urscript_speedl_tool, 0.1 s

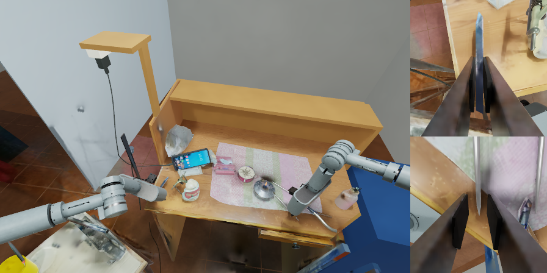R 347 725 338, -1 100 0, 82 1 58, 24. L -191 708 415, 17 88 44, 93 0 -37, 8. Base. Camera 757, 0 69 72, 100 0 0

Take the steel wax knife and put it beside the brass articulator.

speedl(in_tool([-0.009, 0.003, 0.029, -0.01, 0.01, -0.05]), a=5) # right
rq_move(187) # right
speedl(in_tool([-0.025, -0.001, 0.072, 0.01, -0.18, 0.00]), a=5) # left
rq_move(255) # left
set_base([0.000, 0.000, 0.00])
